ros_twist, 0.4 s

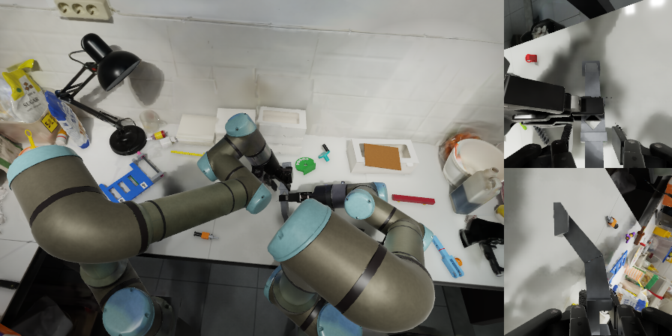R 396 -137 148, 15 87 -46, -43 48 77, 25. L 420 -124 183, -7 -46 -88, 15 87 -47, 46. Camera -96 -38 1053, 56 2 -83, 6 -100 2

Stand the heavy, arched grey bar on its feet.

right_twist: {linear: {x: 0.000, y: 0.000, z: 0.000}, angular: {x: 0.00, y: 0.00, z: 0.00}}
right_gripper: {position: 0.000}
left_twist: {linear: {x: -0.002, y: -0.009, z: -0.020}, angular: {x: 0.00, y: 0.00, z: 0.00}}
left_gripper: {position: 0.046}
